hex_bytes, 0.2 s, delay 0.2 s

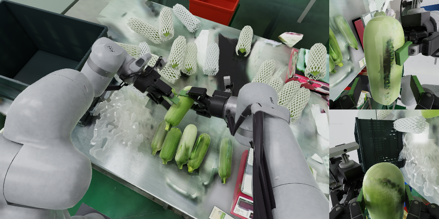R 76 677 411, -81 37 45, 33 93 -18, 67. L 36 669 379, 78 36 -50, 27 -93 -26, 88. Camera 1032, 0 88 48, 100 0 0

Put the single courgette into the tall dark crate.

8197FB81080B7FD806B0A803802832800800800000
